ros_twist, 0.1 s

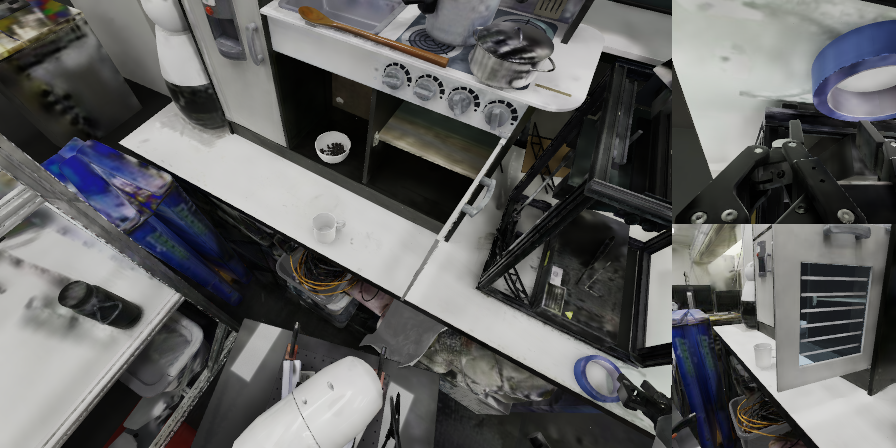R 255 -679 62, 71 -3 -70, 4 100 0, 44. Camera 30 -37 857, 50 14 -86, 26 -97 0

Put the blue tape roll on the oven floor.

twist: {linear: {x: 0.004, y: 0.001, z: 0.003}, angular: {x: 0.00, y: 0.00, z: 0.00}}
gripper: {position: 0.044}
